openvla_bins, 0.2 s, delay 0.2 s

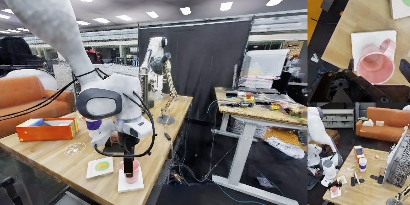R -89 244 475, -3 95 30, -11 -30 95, 82. Camera 444, 3 -95 -31

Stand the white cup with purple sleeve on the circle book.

128 115 124 128 128 128 240
